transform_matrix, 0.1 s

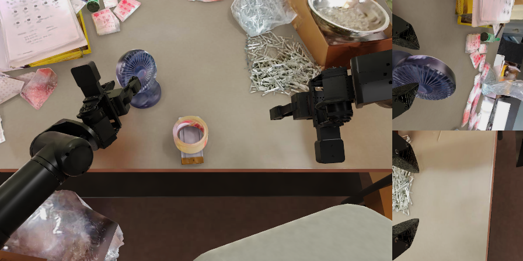R 510 -218 121, 34 0 -94, 0 100 0, 78. L 672 235 105, 87 -10 -48, 2 -97 23, 58. Camera 135 64 815, 45 -3 -89, -8 -100 0
right matrix: -0.939 0.002 0.344 0.510 0.001 1.000 -0.004 -0.218 -0.344 -0.004 -0.939 0.121; gripper: 0.078
left matrix: 0.489 0.017 0.872 0.672 0.205 -0.974 -0.096 0.235 0.848 0.226 -0.480 0.105; gripper: 0.058

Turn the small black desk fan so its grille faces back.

right matrix: -0.939 0.004 0.344 0.510 0.003 1.000 -0.004 -0.219 -0.344 -0.003 -0.939 0.121; gripper: 0.077
left matrix: 0.490 -0.028 0.871 0.675 0.199 -0.970 -0.143 0.234 0.849 0.243 -0.469 0.104; gripper: 0.081
